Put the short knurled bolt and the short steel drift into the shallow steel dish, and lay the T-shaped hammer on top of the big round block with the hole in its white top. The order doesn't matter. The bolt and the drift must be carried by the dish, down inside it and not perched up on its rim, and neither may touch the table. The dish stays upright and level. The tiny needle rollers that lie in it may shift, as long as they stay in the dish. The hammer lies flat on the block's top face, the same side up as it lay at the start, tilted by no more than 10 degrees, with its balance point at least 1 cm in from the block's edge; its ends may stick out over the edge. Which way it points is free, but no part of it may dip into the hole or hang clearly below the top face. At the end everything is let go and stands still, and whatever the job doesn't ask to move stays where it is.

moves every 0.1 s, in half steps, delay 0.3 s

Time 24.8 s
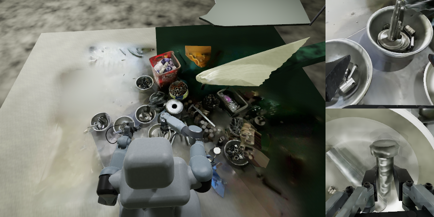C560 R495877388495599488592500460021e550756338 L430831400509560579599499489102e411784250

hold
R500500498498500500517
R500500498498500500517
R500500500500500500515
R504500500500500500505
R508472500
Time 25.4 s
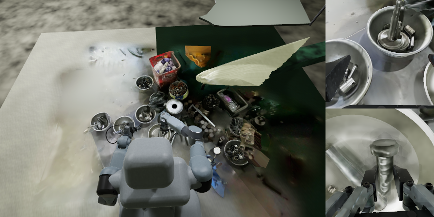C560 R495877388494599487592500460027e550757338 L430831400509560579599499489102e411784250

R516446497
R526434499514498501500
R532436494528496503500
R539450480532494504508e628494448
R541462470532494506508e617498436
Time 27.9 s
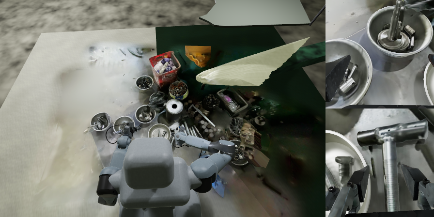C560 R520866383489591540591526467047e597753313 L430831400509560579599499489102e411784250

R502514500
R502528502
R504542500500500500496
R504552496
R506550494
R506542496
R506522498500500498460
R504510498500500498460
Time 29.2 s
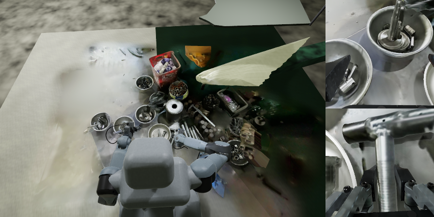C560 R520878383488591541591526468025e593758312 L430831400509560579599499489102e411784250

R523478489
R522460493
R506442506
R499414516504500502478e529476487
R500500500500500500478
R500500500500500500482
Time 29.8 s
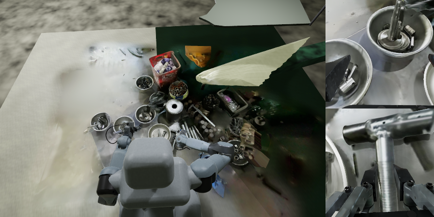C560 R524876379489592539591525468023e596756311 L430831400509560579599499489102e411784250

R514518467492500494500
R510488500
R498494504
hold
hold
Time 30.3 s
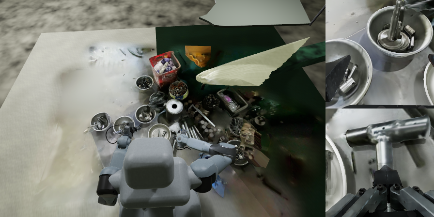C560 R526873378490592537592523467000e598755309 L430831400509560579599499489102e411784250

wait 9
R498496498498500490540
R498494496495498480540
R484494497495496476540
R488500497495496474526
R490512498497496482514
R496520498497498488506
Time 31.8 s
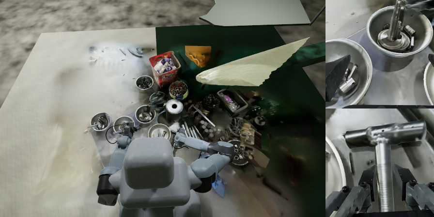C560 R526871378500594535594513467033e595756312 L430831400509560579599499489102e411784250

R504528496498498492500
R500530500
R502528498
R502526494
R500516494500500500460
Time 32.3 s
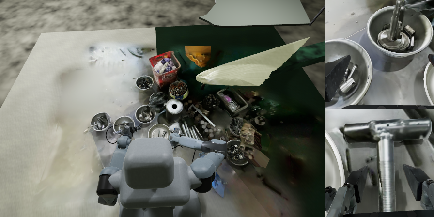C560 R525875378510594533595501469052e587759316 L430831400509560579599499489102e411784250

R500508496500500500460e498510490
R498504496500500500460
R498504496498500500477
R498504496498500500480
R498504496500500500480
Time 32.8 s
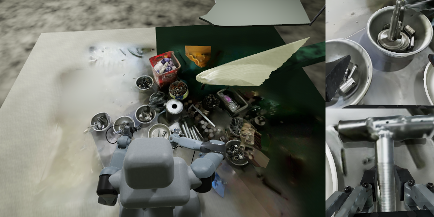C560 R525878378511594533595500469022e586761316 L430831400509560579599499489102e411784250

R498504496500500500480
R496486496
R494468496
R492424502
R489386515
R485412527506500504490
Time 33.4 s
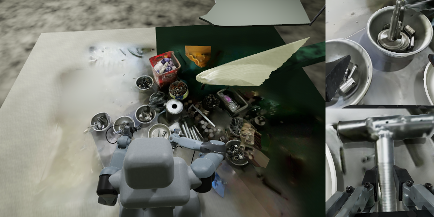C560 R526877376511594532595499469021e586761315 L430831400509560579599499489102e411784250

R483458527506498504490e506496498
R489488513e500506494
R492492506
R490490510
R491488514
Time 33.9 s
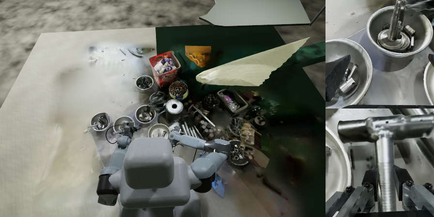C560 R525864376511594531595499469021e591757316 L430831400509560579599499489102e411784250

R491488514
R491488514
R492492510
R496494506
R498496506
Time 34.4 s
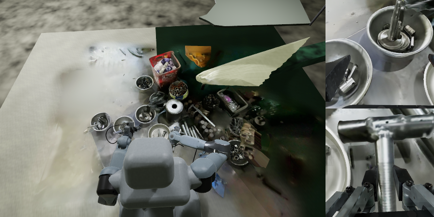C560 R525864376511594531595499469021e591757315 L430831400509560579599499489102e411784250

R498496506
R500496506
R500496506
R499470512
R499442520
R496410536
R494394544
R494388550
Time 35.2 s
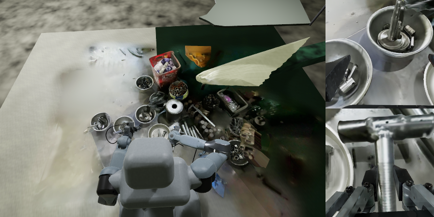C560 R525860376511594531595499469021e592756316 L430831400509560579599499489102e411784250

R495390554
R495394562504502502490
R495396568
R496402576
R494408584
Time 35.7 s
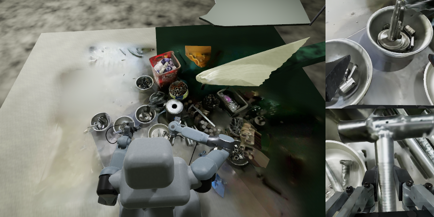C560 R524836386511594531595499469021e594748321 L430831400509560579599499489102e411784250

R496430584e482452549
R500446580e484448549
R504458574
R502472574
R500482578
